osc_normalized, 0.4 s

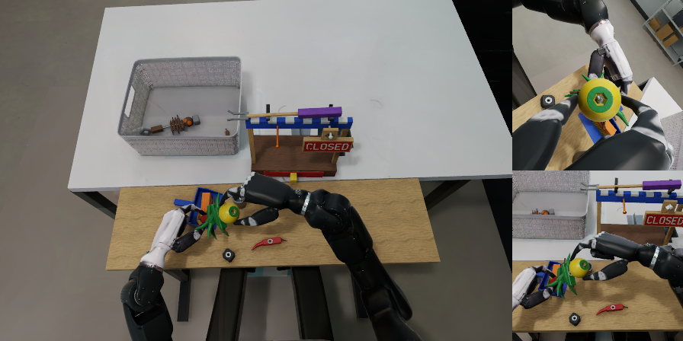R 389 64 188, -26 82 -51, 66 54 53, 44, tips 2 84 169, 2 145 186, -10 96 122, -27 101 119, -48 106 117. L 412 134 94, 33 -81 -49, 93 17 33, 15, tips -4 107 162, -3 144 171, 7 109 114, 24 112 115, 42 111 114. Camera 146 -12 862, 45 2 -89, -4 -100 -4

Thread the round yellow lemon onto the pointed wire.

[0.014, 0.039, -0.058, 0.012, 0.003, -0.001, 1.00, 0.000, 0.000, 0.000, 0.000, 0.000, 0.000, 0.000, 0.000, 0.000, 0.000, 0.000, 0.000, 0.000, 0.000, 0.000, 0.000, 0.000, 0.000, 0.000, 0.000, 0.000, 1.00, 0.000, 0.000, 0.000, 0.000, 0.000, 0.000, 0.000, 0.000, 0.000, 0.000, 0.000, 0.000, 0.000, 0.000, 0.000]
